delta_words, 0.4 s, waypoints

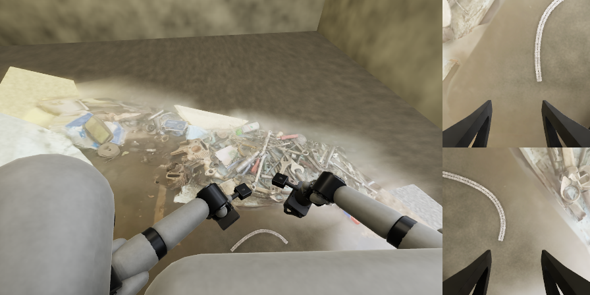R 236 693 394, -20 96 20, 59 -4 80, 48. L 15 698 358, 23 95 21, 57 5 -82, 48. Base. Camera 891, -1 71 70, 100 1 0

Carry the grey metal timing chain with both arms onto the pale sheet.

R left 5 down 10 near 18 tipnear 4 ccw 6 tipright 2 open 1 L right 30 down 9 near 19 tipnear 4 cw 7 tipleft 1 close 1 B500500500
